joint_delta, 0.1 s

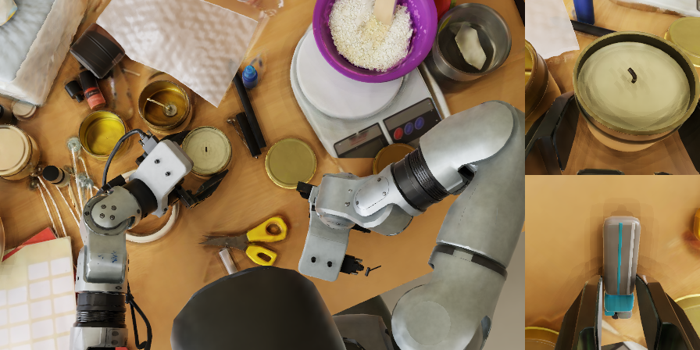R joints -89 -60 114 -41 -8 37 47, 163 -124 16, 0 1 -100, 61 79 1, 21. L joints -32 25 -22 12 -6 14 -51, 294 2 20, 28 -84 -46, -95 -32 1, 64. Camera 105 -8 963, 14 -5 -99, -36 -93 0

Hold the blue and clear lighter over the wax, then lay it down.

R506509509493492514500516 L500500500500500500500490
